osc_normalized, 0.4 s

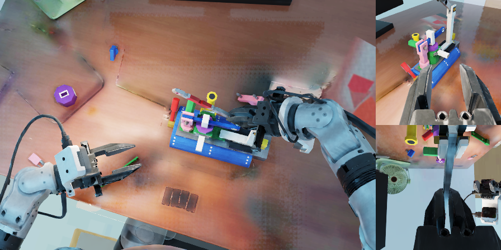R 304 -20 190, 0 76 -65, -100 0 1, 6. L 197 131 155, 55 -82 -15, -82 -56 5, 32. Camera 97 3 961, 22 6 -97, 26 -96 0

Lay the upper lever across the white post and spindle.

[0.000, 0.038, -0.070, -0.340, -0.007, 0.002, 1.00, 0.000, 0.000, 0.000, 0.000, 0.000, 0.000, 0.22]
